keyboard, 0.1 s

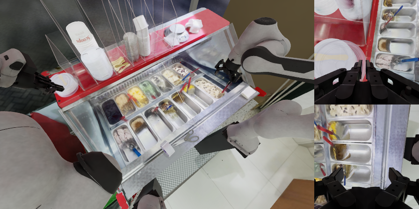R 401 580 468, 0 100 -1, 58 -1 -81, 85. L -460 457 314, 26 92 30, 67 4 -74, 7. Camera 888, 0 90 45, 100 0 0

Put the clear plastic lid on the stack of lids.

L> a3 f2 w8 x7
